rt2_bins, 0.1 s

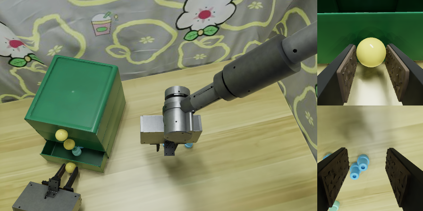R 405 -18 99, 1 5 -100, 17 98 6, 39. L 409 276 42, 81 -40 -43, -44 -90 1, 31. Camera 132 64 897, 45 -10 -89, -22 -98 0

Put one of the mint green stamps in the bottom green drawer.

0 133 114 126 126 129 130 124 136 124 128 128 128 128 190
